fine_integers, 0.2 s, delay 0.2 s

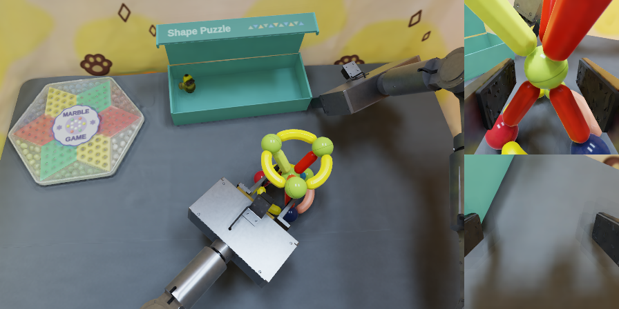R 717 -265 30, 47 24 -85, 47 -88 1, 94. L 490 -140 83, 73 -65 -21, -67 -74 -3, 52. Camera 285 -43 647, 41 1 -91, 1 -100 -1
71709,-26465,3049,-28190,-7037,-8102,9375,49013,-13972,8266,20010,-7911,16393,5169

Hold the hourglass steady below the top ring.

71430,-26093,2881,-28152,-7080,-8023,9378,49016,-13965,8559,19936,-7715,16377,5194
